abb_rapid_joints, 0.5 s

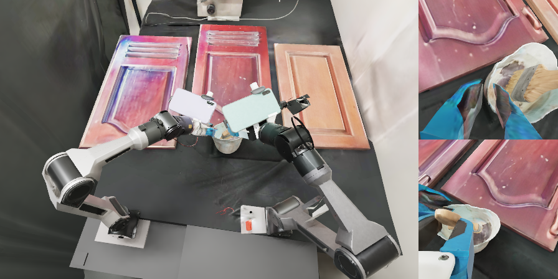R joints 30 51 -49 1 46 137, 272 -122 197, 64 30 -70, 42 -91 0, 25. L joints -42 87 -61 9 31 111, 322 -49 101, 46 -45 -76, -51 -84 19, 8. Camera -160 -35 883, 48 0 -88, -1 -100 -1
T_ROB_R: MoveAbsJ [30.3,51.1,-48.8,1.2,46.4,137.3], vmax, fine, tool0;
T_ROB_R: g_MoveTo 25.2;
T_ROB_L: MoveAbsJ [-42.3,87.0,-61.3,9.4,30.5,110.7], vmax, fine, tool0;
T_ROB_L: g_MoveTo 7.8;

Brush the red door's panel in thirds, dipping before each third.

T_ROB_R: MoveAbsJ [30.4,52.0,-40.3,1.6,37.6,137.2], vmax, fine, tool0;
T_ROB_R: g_MoveTo 0.0;
T_ROB_L: g_MoveTo 6.1;
